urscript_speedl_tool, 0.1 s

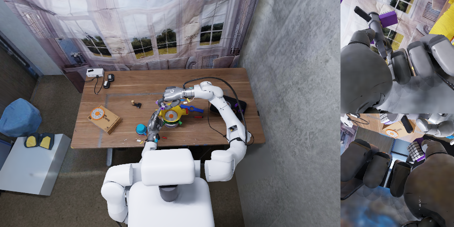R -53 990 552, -43 90 -7, 86 38 -34, 18, tips -47 -153 229, -47 -180 231, -17 -148 130, 6 -146 128, 25 -145 122. L -86 1076 570, 62 -52 58, 0 74 67, 17, tips -75 152 217, -76 177 217, -37 148 124, -17 150 123, 3 155 118. Camera 1335, -1 89 46, 100 1 0

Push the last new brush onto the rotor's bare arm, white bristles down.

speedl(in_tool([0.018, -0.002, 0.018, 0.00, 0.00, 0.00]), a=5) # right
rq_move(255) # right
set_thumb([0.000, 0.000, 0.000]) # right
set_index([0.000, 0.000, 0.000]) # right
set_middle([0.000, 0.000, 0.000]) # right
set_ring([0.000, 0.000, 0.000]) # right
set_little([0.000, 0.000, 0.000]) # right
speedl(in_tool([0.000, 0.000, 0.000, 0.00, 0.00, 0.00]), a=5) # left
rq_move(255) # left
set_thumb([0.000, 0.000, 0.000]) # left
set_index([0.000, 0.000, 0.000]) # left
set_middle([0.000, 0.000, 0.000]) # left
set_ring([0.000, 0.000, 0.000]) # left
set_little([0.000, 0.000, 0.000]) # left
